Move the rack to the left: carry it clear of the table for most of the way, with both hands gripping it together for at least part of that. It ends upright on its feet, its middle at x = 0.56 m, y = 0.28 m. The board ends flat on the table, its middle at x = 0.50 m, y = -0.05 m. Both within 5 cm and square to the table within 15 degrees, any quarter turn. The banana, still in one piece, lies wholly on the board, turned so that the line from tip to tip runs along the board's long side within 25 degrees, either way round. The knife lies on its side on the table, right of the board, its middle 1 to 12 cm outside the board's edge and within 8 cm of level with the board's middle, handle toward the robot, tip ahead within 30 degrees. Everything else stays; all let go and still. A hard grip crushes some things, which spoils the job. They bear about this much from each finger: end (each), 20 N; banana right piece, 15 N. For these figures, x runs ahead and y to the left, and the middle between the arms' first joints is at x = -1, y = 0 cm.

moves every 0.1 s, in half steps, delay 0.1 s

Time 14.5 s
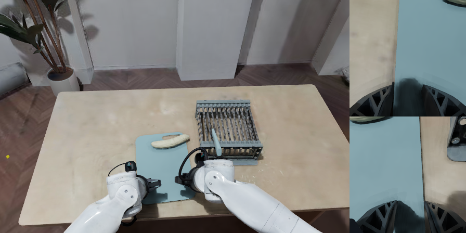C549 R520710359477586546597519513032e591649277 L481711354508585552597482515032e428661259

R513498477 L548494479
R503502485 L529498488
R498506492 L513504494
R505504496 L498502496
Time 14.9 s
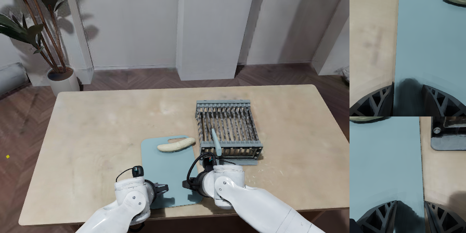C549 R524711357476586546597520514032e596647274 L485711351509585552597481515032e429661258

R515502495 L483500496
R513500499 L485498497
R511502502 L488500500
R506502502 L496500499
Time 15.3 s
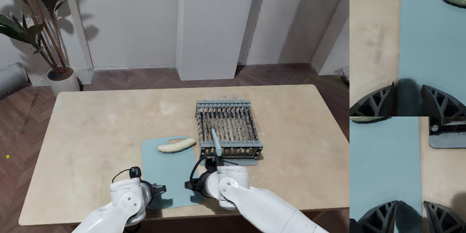C549 R525711356474585545596522515031e597647273 L484711351511585552597479514031e427661257

R506502502 L496498502
R506502502 L496498502
R506502502 L496498502
R506502502 L496498502
R504502501
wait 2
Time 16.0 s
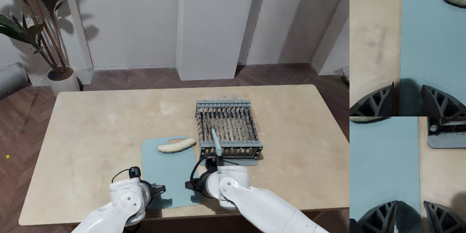C549 R525711357474585545597521515031e598646273 L483711351511585552597479514031e427661257

hold
R502484497 L497484501
R503466492 L496466502
R509432489 L500440519504498498500
R518408488 L505426529505500496500
R539388499506502506492 L519420548507502490491
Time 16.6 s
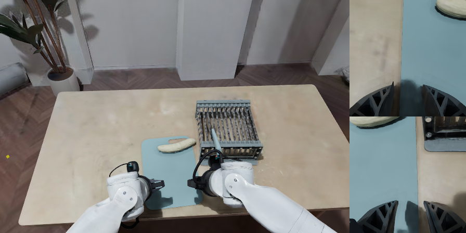C549 R528700354475586544597521514031e602642272 L482701353511585552597478514031e428660260

R557380508507504512492 L529422562509504487491
R585394527507506512488 L535428571512504486489
R594410543507508512492 L537434575512502486493
R604442564507510512495 L548446577508502488493
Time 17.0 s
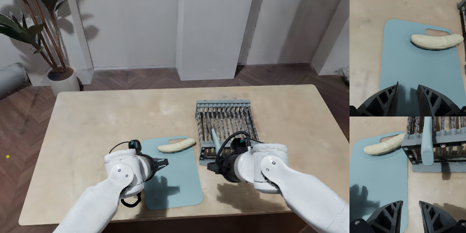C549 R543678358468582548595530511016e612632269 L489688366520580557594469511018e432659269

R608466580507510512500 L556456579508504488500
R609488588504510512500 L564466580508504491500e537476567
R604496597504510512500 L563476579507502493500
R598502598504510512500 L567480580507502493500
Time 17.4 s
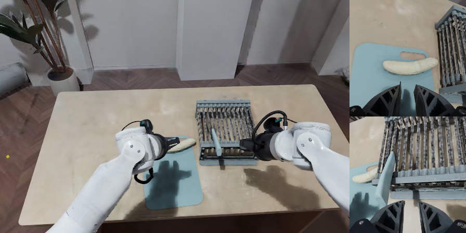C549 R564675375464577553592538507015e615626270 L500682381526575560592462507014e440655281

R591502598506508513500e484490549 L568484578504502493500
R574512599502508511500e476486566 L572488576504502493500
R561520600501506506500 L571486578505502492500
R532524600503502507500 L571496570503502495500
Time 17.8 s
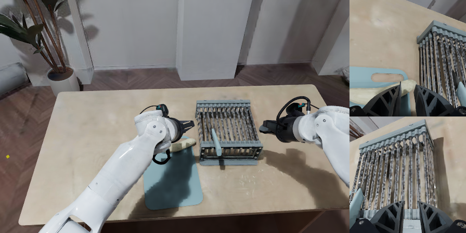C549 R581679397461573556590544505015e608625283 L514682399531572562590457505014e451647294

R519528596 L566502567502500497500
R505522573 L555506548
R501512553 L540508534
R499504528 L522504517
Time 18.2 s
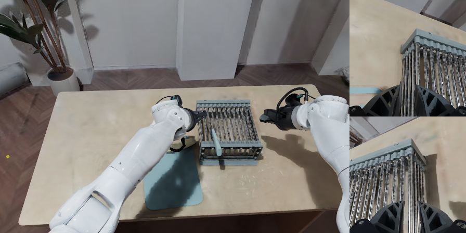C549 R584684410460572557589545504015e599624296 L523684407532571563590456504014e459640300

R497498512 L509498504
R497496505 L504498501
R494498501
R494496501
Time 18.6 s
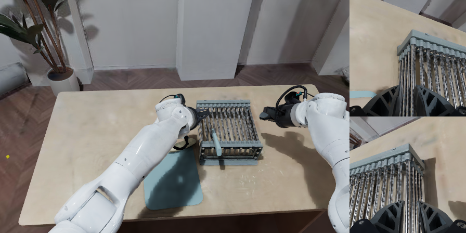C549 R584684411461572557589545504015e597623298 L524684408532571563590456504014e461639301

R494498501
hold
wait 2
R493510500 L510510499
R487520498 L518520498
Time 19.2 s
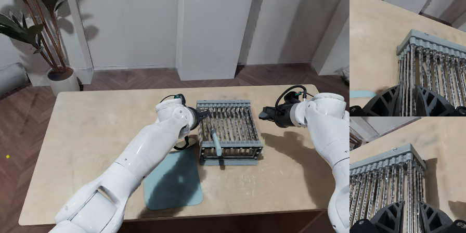C549 R583685411460572557589545504015e596624298 L525685408532571563590456504014e462639301

R482530495 L524526496
R480530494 L524526496
R482526495 L519522496
R485524497 L516520498
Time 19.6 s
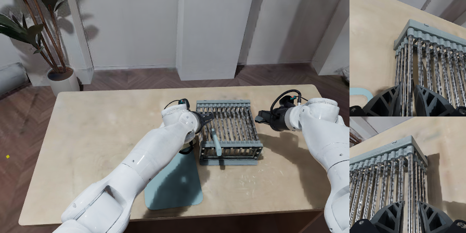C549 R579690410460572557589546504015e595625298 L529690407532571563590456504014e465638301

R488522500 L512518500
R489524498 L510518499
R495516497498502499485 L507510500500500500486
R498508496498500499485 L503504499500500500486
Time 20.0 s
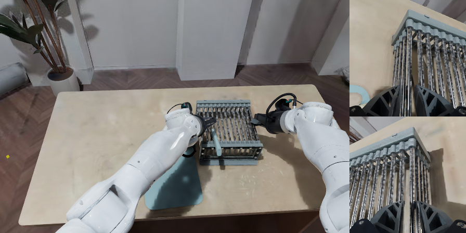C549 R578693410461572557589545504007e594626298 L530693407532571563590456504007e467637301

R497502498500500500494 L500500500502500501493
R497502498500500500494 L500500500500500500493
R497502498500498500494e504492501 L501500498500500500493
R497490498e510490499 L500490500
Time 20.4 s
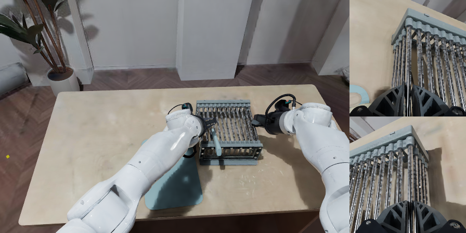C549 R578693410461572557589545504007e595626298 L530693407532571563590456504007e467637301

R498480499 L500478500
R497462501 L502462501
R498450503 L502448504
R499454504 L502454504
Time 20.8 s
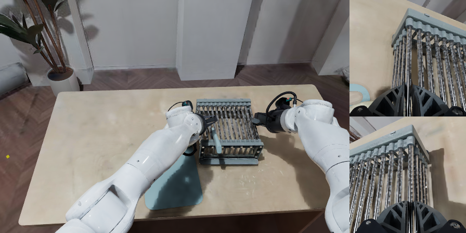C549 R578688409461573556589545504007e596625297 L530688407531572562590457505007e467637301

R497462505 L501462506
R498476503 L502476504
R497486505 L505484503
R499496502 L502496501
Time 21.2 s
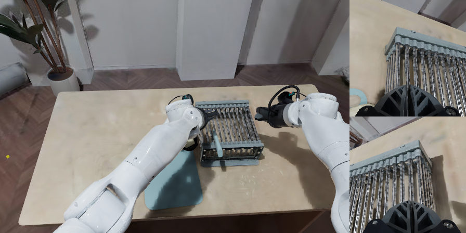C549 R578683410461572557589545504000e598624296 L530683407532571563590456504000e466637302

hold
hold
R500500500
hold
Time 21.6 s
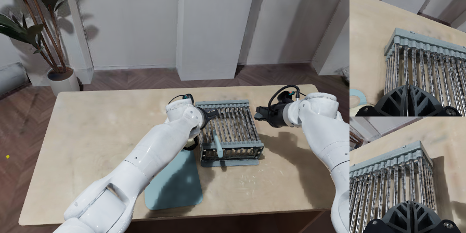C549 R578683410461572557589545504000e598624297 L531683407532571563590456504000e466637302

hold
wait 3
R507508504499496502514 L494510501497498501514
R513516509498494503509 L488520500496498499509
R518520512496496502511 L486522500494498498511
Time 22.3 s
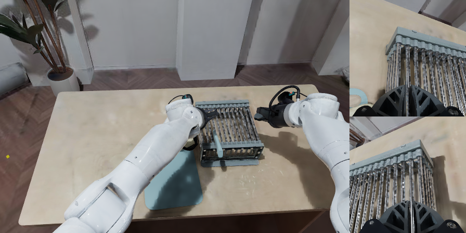C549 R579685410458572556588546506010e596622299 L530684407532572562590456505009e466636302

R518518512497496501505 L483526501493498500506
R511508509 L486516503
R504500505 L494502501
hold
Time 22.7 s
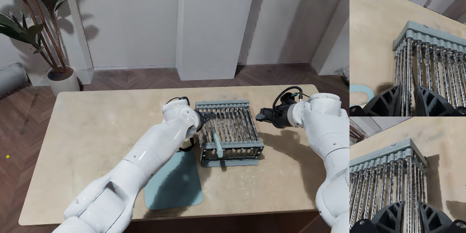C549 R581687412457572554588547507014e591620304 L528688408531574560590456507014e466636302

hold
hold
hold
R491512499 L506514502
R484524499 L515524503
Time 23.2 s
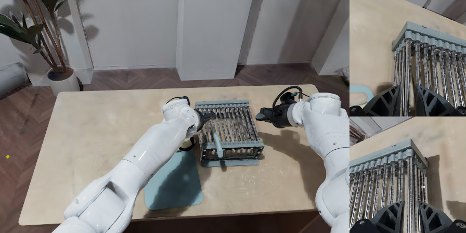C549 R581687412457572554588546507014e590620304 L528689408531574560589456507014e467636302

R481528497 L517526499
R486524496 L517518499
R491522496 L513518502
R489522498 L512518503
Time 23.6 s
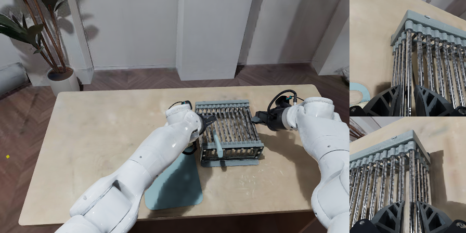C549 R578692412457572554588546508014e589622304 L531694408531574560590456508014e470634303

R494516498499500502486 L509508501500500500486
R498508496499500502486 L504498501502500501486
R496502499500500500494 L506498499501500498490
R496502499500498500494 L503500499501500498493
